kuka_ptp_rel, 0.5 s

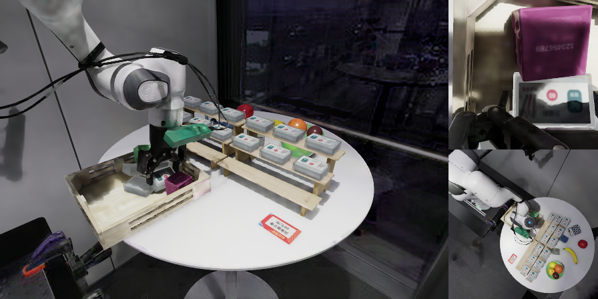R joints -4 15 10 -133 0 140 -89, 473 58 31, -16 2 -99, -98 -11 16, 83. Camera 200 -490 453, 60 64 -49, 73 -69 -1

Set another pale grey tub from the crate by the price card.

PTP_REL {A1 -0.04, A2 0.07, A3 0.03, A4 -0.12, A5 -0.06, A6 0.15, A7 0.08}
GRIP(43.6)
